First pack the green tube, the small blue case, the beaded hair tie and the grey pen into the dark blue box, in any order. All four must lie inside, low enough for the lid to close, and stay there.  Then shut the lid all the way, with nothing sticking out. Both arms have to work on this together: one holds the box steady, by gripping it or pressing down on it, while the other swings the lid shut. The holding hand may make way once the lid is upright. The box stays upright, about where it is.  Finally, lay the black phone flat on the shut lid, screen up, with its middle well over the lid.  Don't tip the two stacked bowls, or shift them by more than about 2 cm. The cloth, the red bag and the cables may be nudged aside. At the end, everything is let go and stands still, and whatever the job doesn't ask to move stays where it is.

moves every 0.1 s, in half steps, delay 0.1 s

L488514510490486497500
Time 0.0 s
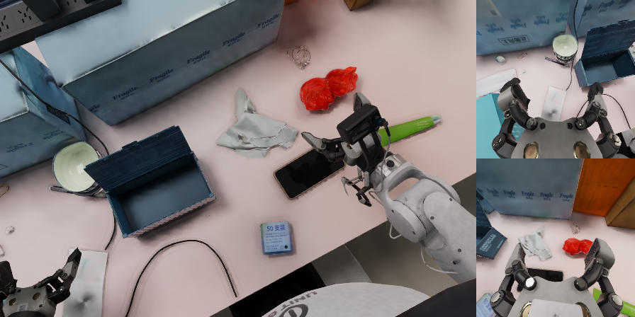C580 R541685307442528576579499561121e629657199 L412681238483558580597496523120e476667136

L476530517479474494500
L475536536473464486487
L466546544468456484487
L466544550470456480481e423520598
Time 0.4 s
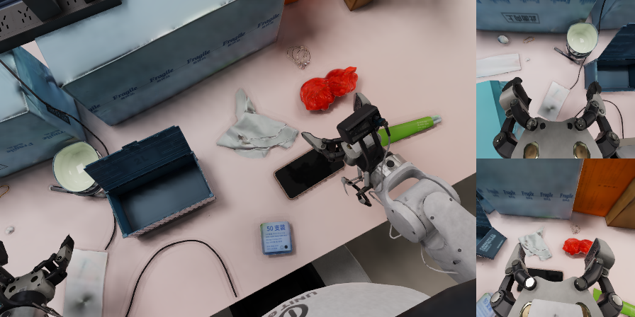C580 R541685307442528576579499561121e629657199 L406689240471573561588496547112e470670145

L462546548470456476487e413508599
L454548542471456474482
L451548542474456471487
L440556525468454470492
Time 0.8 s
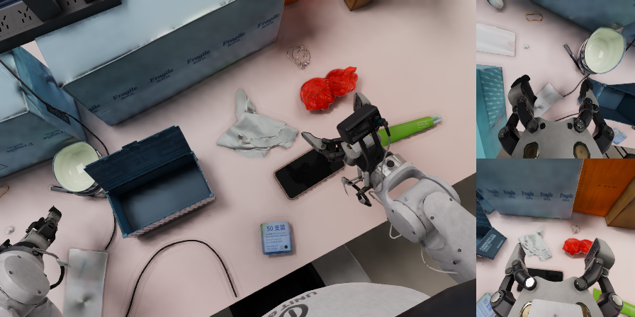C580 R541685307442528576579499561121e629657199 L400700250473589535566491574089e449668161

L440556525470452471500e380414580
L460550538477452466500
L472548542480454465500
L493548548483454462500
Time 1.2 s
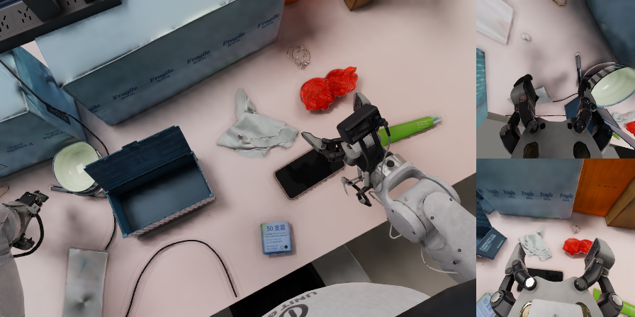C580 R541685307442528576579499561121e629657199 L391712256490599510534494594084e424652176

L510550550485454459500
L516546535489468465500
L515538519490480475500
L508520506495488488500
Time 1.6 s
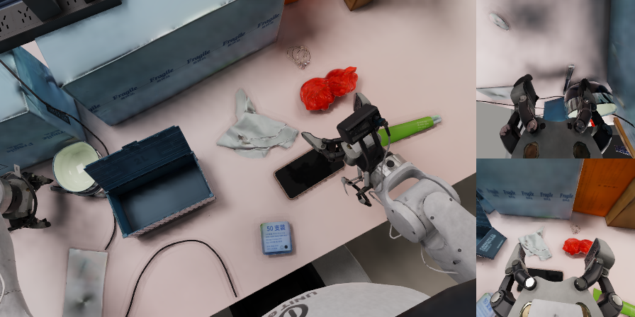C580 R541685307442528576579499561121e629657199 L393722264514599500507499600084e425646197

L504502505
L499498502
hold
hold
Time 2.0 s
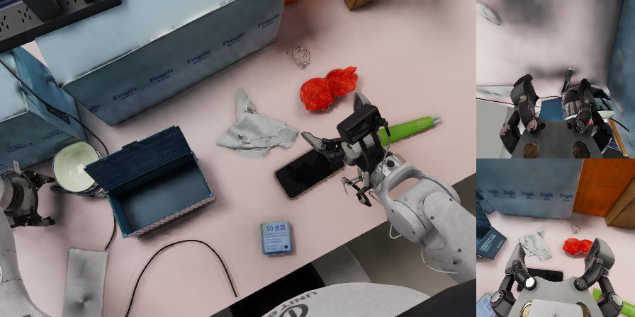C580 R541685307442528576579499561121e629657199 L393724264517599499504500600084e427645202

L502512501
L502524501
L506522501
L505514503
L504510502
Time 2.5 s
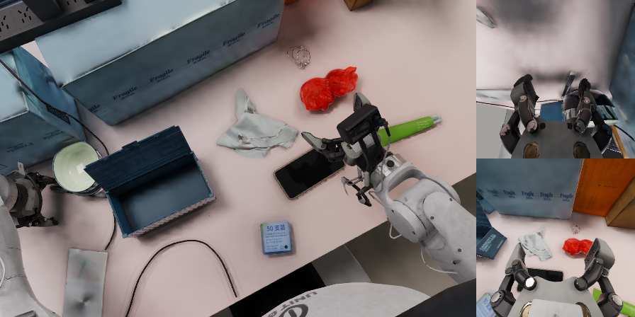C580 R541685307442528576579499561121e629657199 L394727264517599499504500600084e428645203

L504510502
L504506502501502498460
L504502502501502498460
L501500503500500500460
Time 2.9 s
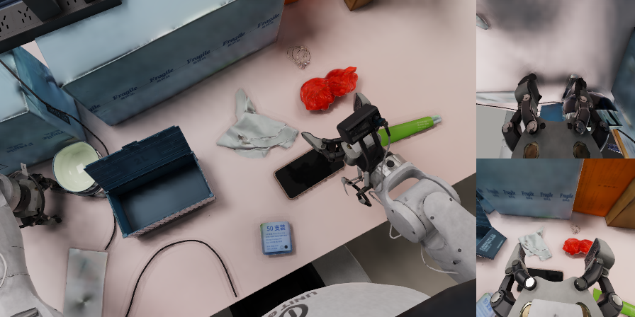C580 R541685307442528576579499561121e629657199 L394729264517598499504500600061e428645204

L501500503500500500460
L501500503500500500460
L502502501500500500475
L499500502500500500490
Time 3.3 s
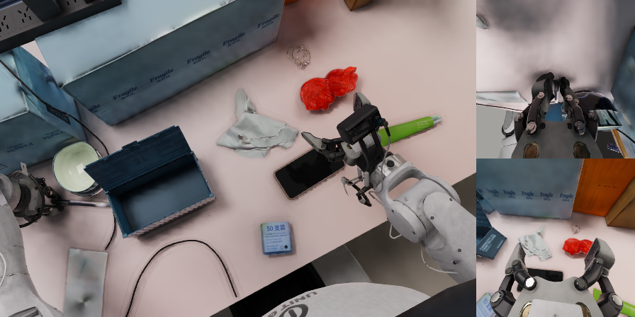C580 R541685307442528576579499561121e629657199 L394729264518598499504500600010e428645204

L499500502500500500490
L500500500500500500490
hold
hold
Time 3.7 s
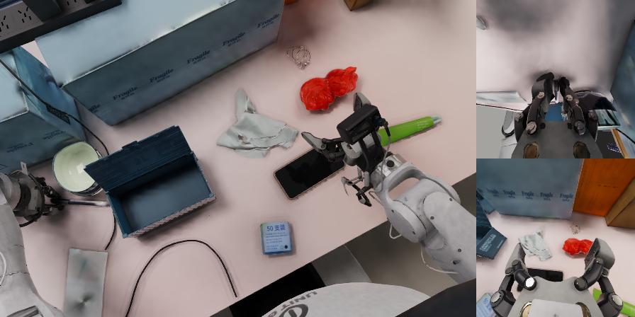C580 R541685307442528576579499561121e629657199 L394729265517598499504500600010e428645204

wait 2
L502480496505510503490
L505460496512518506490
L520446479516540513490
L541440465520558514490
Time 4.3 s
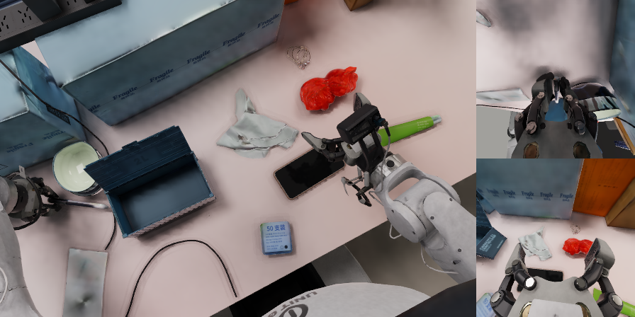C580 R541685307442528576579499561121e629657199 L395723264515599504514494599010e426647195

L559442460517568511490
L567444458511568510490
L576448469505568507490
L579452477503570508490
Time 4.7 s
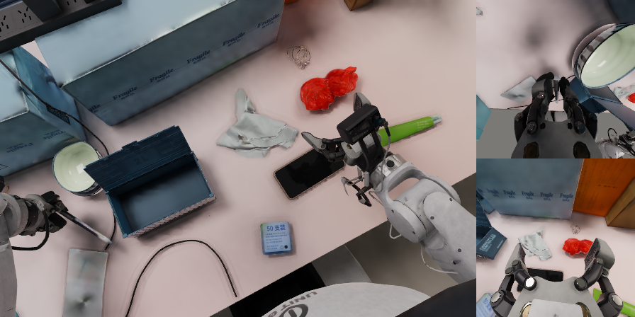C580 R541685307442528576579499561121e629657199 L408710257512599509558485580010e419646176

L581456492503570508490
L580458503503568508490
L583464513503568508490
L581468521505568507490
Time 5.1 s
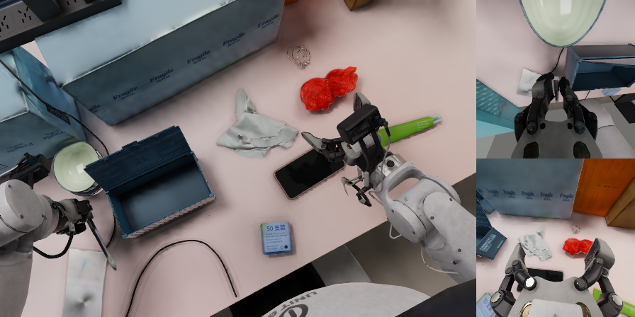C580 R541685307442528576579499561121e629657199 L425702256511599505590488542010e413638175

L584472529505568507490
L588474534504568506490e496464565
L589478537504570506490e502468571
L584482538505570507490
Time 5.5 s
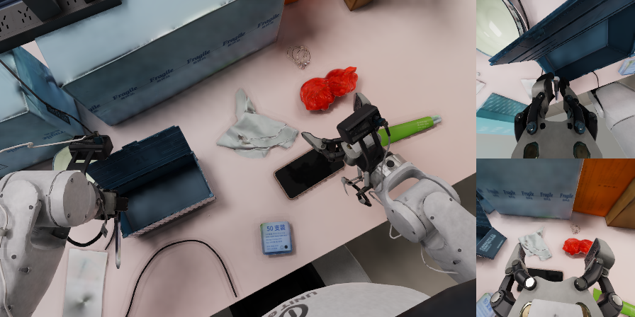C580 R541685307442528576579499561121e629657199 L442697261509600503599491494010e412632185

L583486536506568505490
L580490532507568504490
L572494526505568503490
L568498521506568501490e514472552
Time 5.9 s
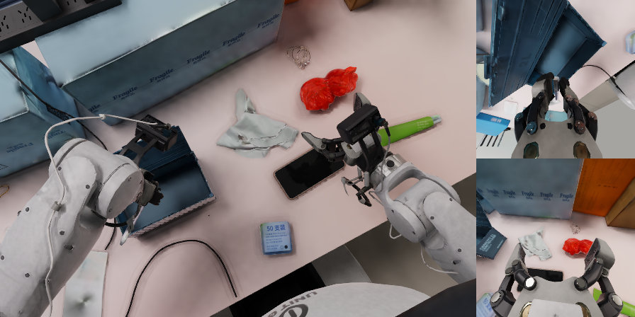C580 R541685307442528576579499561121e629657199 L459694268508600504584495445010e415629198

L550502517506564501490e507466539
L533504510507562504490
L516512504504542502490
L509516500503526499490
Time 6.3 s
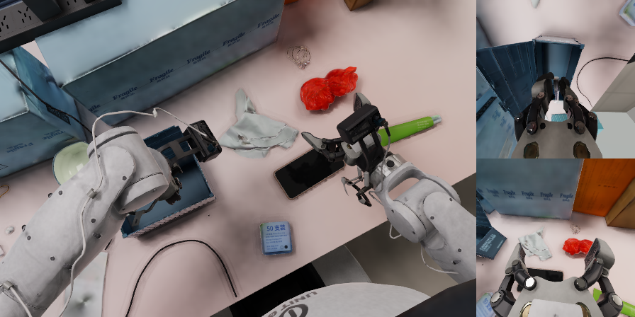C580 R541685307442528576579499561121e629657199 L468694271509599504551499414010e417625205

L502510501502512501490e495476506
L502506496e496476507
L493500501
hold
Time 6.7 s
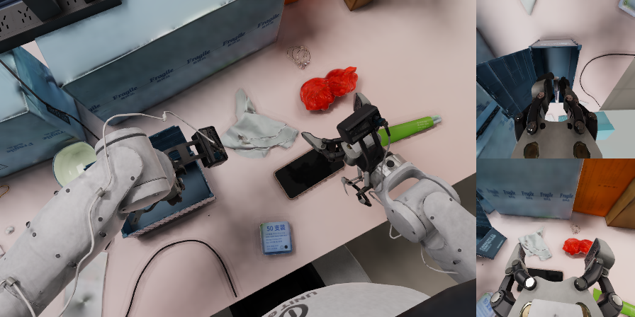C580 R541685307442528576579499561121e629657199 L469696271509599505544500410010e417623206

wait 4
L502522501
L505546503
L508562497
L507566495e511512510
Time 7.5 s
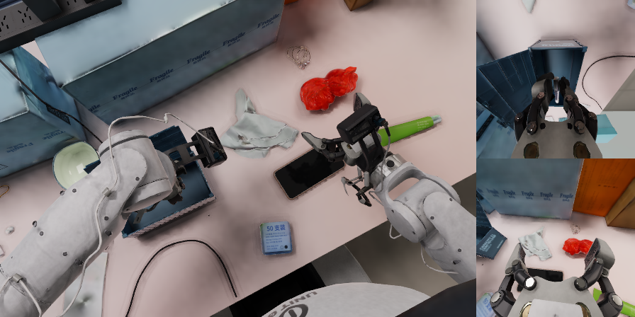C580 R541685307442528576579499561121e629657199 L469702272509599505544501410010e418625206

L505566496e511510510
L501562498
L504548497
L505536494
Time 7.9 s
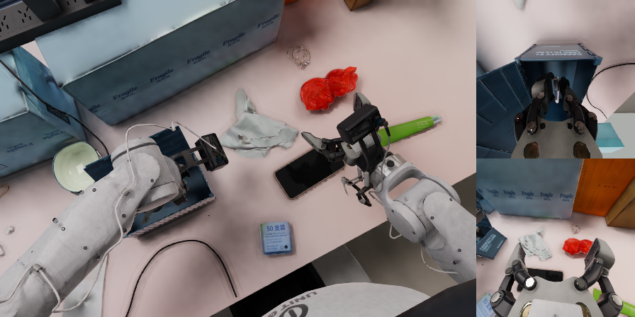C580 R541685307442528576579499561121e629657199 L469714272509599505544501410010e420628208

L504526497
L504522497
L504514497498502499514
L505506498499502497510
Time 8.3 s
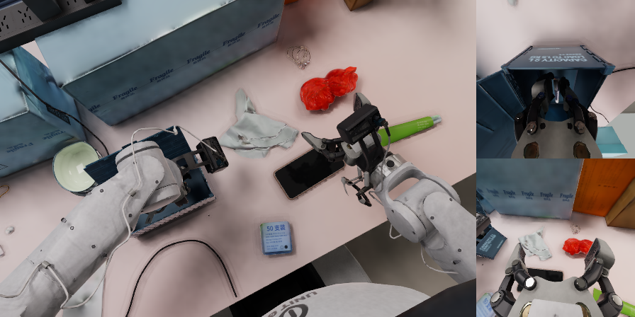C580 R541685307442528576579499561121e629657199 L469719272509599505544500410011e421630208

L505502498499500497507
L504502497
hold
hold
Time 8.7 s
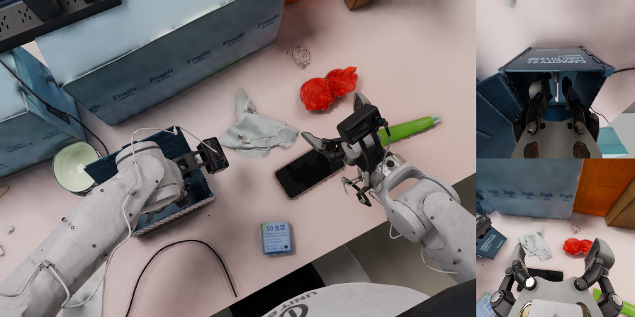C580 R541685307442528576579499561121e629657200 L469720271510599504544500410020e421630208

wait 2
R486524479489484495500 L502468501
R470548458479468489500 L500436500
R464562439472456481486 L496424507
R457566426468448475486 L495430506504498500500
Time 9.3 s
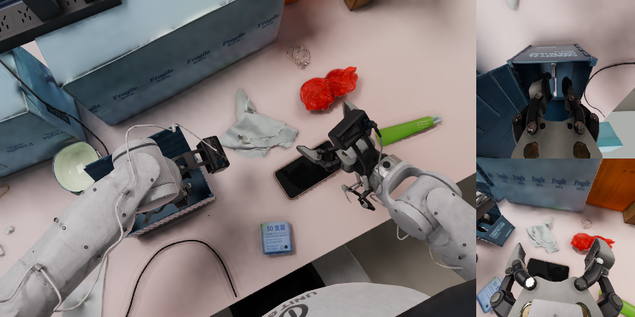C580 R536692300432540562568503573118e632656204 L470712271510599503544498410020e419627207

R457558422470448467481 L469442495508494493500
R455552416472450463488 L441450488508490488500
R454544405476450459489 L402454477507486486500
R458540398480450456495 L388452472510486485500
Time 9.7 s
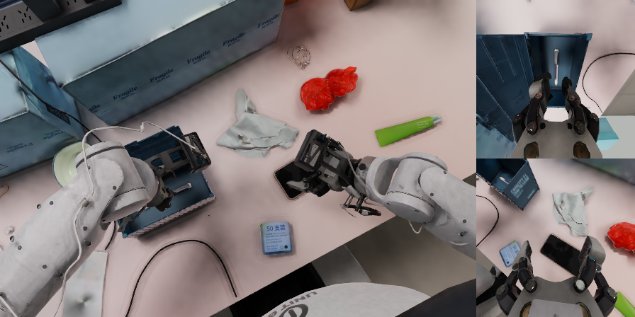C580 R528706281431569522539509592097e635658221 L461701269516598508548499412020e413621198

R465536383487452455500 L372452468511484488500
R472536375495452453500 L377452468511486488500
R479532375504454453500 L374452469511484488500
R485528384512456454500e423524602 L374452469511484488500
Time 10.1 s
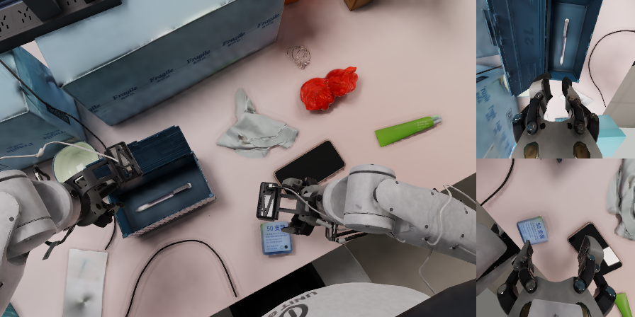C580 R524715257459591497510508599093e624666237 L437691262526595517556499417020e406615177

R487524424511468470500e442488648 L374454469511484488500
R499524475514476478500e448466651 L374454469511484488500
R502514501511486488500 L398464475506488492500
R500502509506494496500 L422474480505490496500e498438486
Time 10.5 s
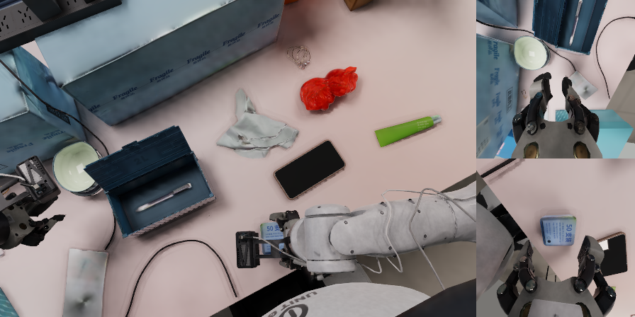C580 R522720243479598496492502600093e613666257 L413682256533591526563499423020e405609164

L463486490
Re498490517 L473492491
Re498490517 L487496495e500504491
Le500516491
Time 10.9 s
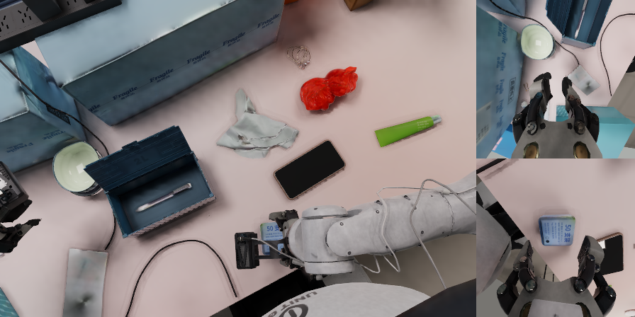C580 R522720244480598497491501600093e611665261 L406680254533590528566499425020e404600164

Le500518491
Le500518491
Le500516491
Le500516491
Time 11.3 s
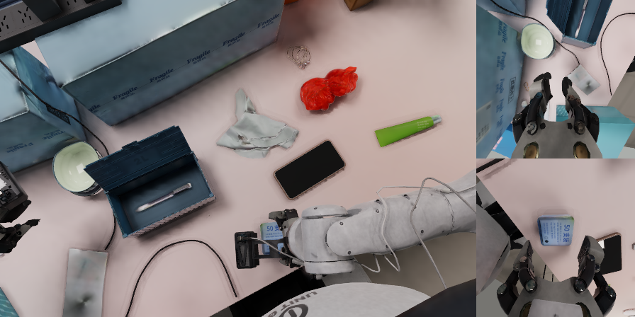C580 R522720244480598498490500600093e611664262 L406680254533590528566500425020e404600164

R496514498
R493526496
R495528497
R496526495e491492518
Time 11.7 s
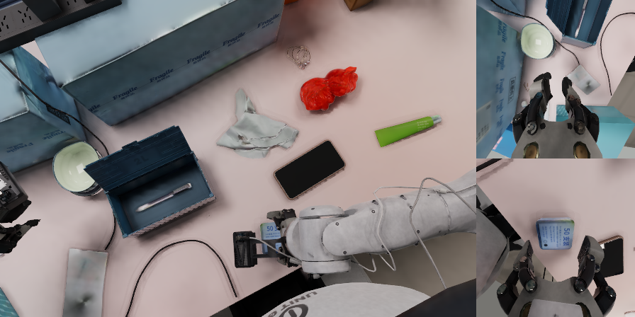C580 R521723244479598498491500600093e611664262 L406680254533590528566500425020e404600164

R497520496e490488524
R498514504
R499514502
R497514501
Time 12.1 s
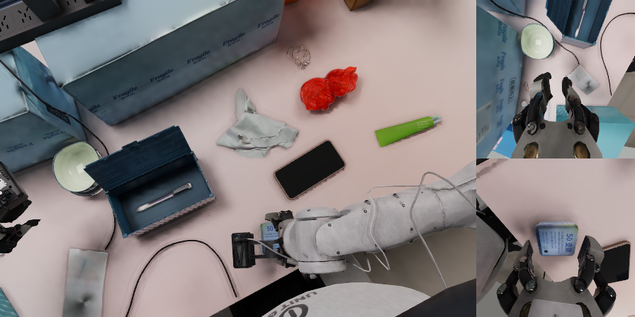C580 R521727243480598498490501600093e609663264 L406680254533590528566500425020e404600164

R498508499500500500462e493490519
R501504498500500500462e493486523
R500500504502498501476
R501500503500498500479
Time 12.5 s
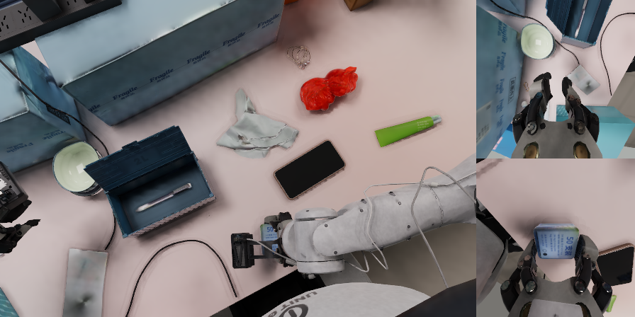C580 R520728243479598497490501600078e608662267 L406680254533590528566500425020e404600164

R502500501501500498479
R501500503501500498479
hold
hold
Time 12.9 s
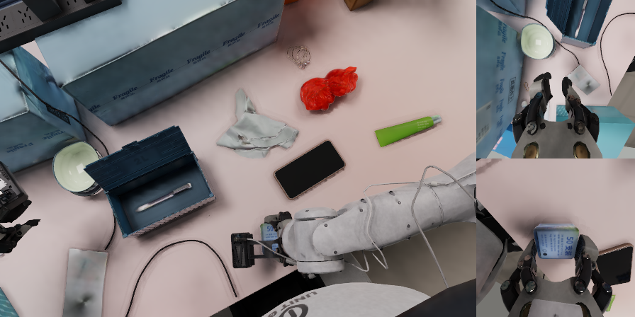C580 R520728243480598498490500600078e608662267 L406680254533590528566500425020e404600164

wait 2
R497478501502488501490
R495454502504474500490
R469434511508454502490
R448428518512438504490e436464564
